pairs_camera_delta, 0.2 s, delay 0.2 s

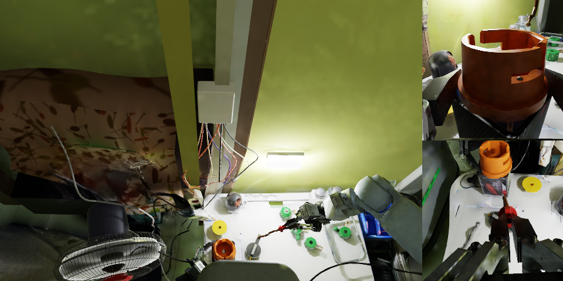R 232 277 1091, -72 45 53, -19 -86 47, 6. L 47 369 1159, 75 -52 40, 65 66 -37, 82. Camera 1300, 0 -49 -87

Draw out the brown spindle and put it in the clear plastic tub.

R: position x=-8 y=-5 z=+10 rotation rx=-0.7 ry=-3.7 rz=+2.8 grip=-6 | L: grip=-41
